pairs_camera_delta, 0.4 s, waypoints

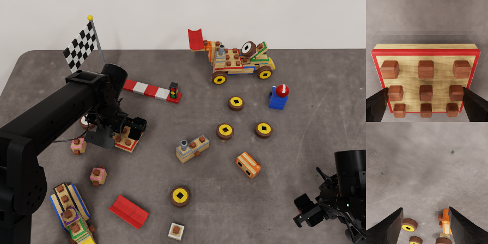R 292 164 630, -1 18 98, -86 50 -10, 49. L -173 20 811, 7 38 92, -92 -32 21, 77. Camera 714, 0 -58 -81

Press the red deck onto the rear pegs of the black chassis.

R: position x=+0 y=+0 z=+0 rotation rx=+0.0 ry=+0.0 rz=+0.0 grip=+1 | L: position x=-8 y=-6 z=-86 rotation rx=-1.7 ry=+17.9 rz=+27.5 grip=-13
